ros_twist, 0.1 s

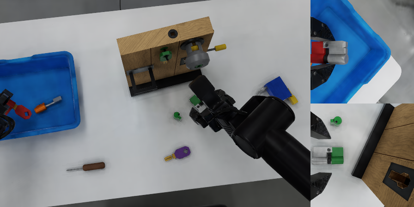R 462 -133 68, 42 11 -90, 53 -83 14, 65. L 521 445 108, 43 14 -89, 67 -71 22, 44. Camera 233 38 1178, 22 -2 -98, -11 -99 0

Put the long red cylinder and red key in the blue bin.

right_twist: {linear: {x: 0.001, y: -0.003, z: 0.000}, angular: {x: 0.00, y: 0.00, z: 0.00}}
right_gripper: {position: 0.066}
left_twist: {linear: {x: 0.003, y: 0.001, z: -0.055}, angular: {x: 0.00, y: 0.00, z: 0.00}}
left_gripper: {position: 0.000}
